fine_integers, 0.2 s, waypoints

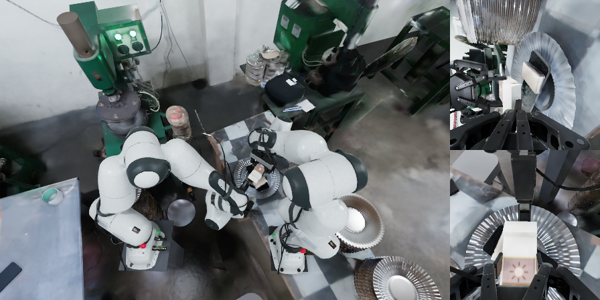R 327 -214 88, -32 23 -92, 57 82 0, 55. L 270 -166 81, 73 -51 -45, -36 26 -90, 0. Camera -193 -41 1245, 49 1 -87, 3 -100 1
32652,-21428,8837,-8196,-26240,-1709,5530,27001,-16622,8124,-10619,20636,-12718,0

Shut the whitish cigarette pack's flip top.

32277,-21078,8748,-8021,-26155,-1681,1490,27472,-17736,7778,-10618,20654,-12908,12
